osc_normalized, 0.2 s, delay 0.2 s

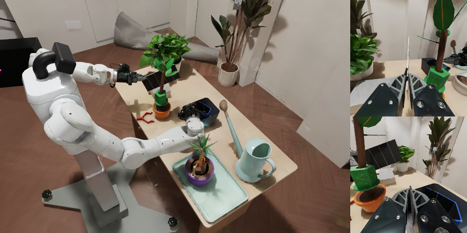R 582 -55 153, 38 89 -25, 92 -40 0, 0. L 430 228 207, 93 -29 -23, -27 -96 10, 3. Camera 83 -829 1082, 31 59 -74, 89 -46 0

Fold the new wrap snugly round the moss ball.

[0.002, 0.001, 0.005, 0.000, 0.000, 0.000, 1.00, 0.043, 0.015, 0.006, 0.065, 0.085, -0.045, 1.00]
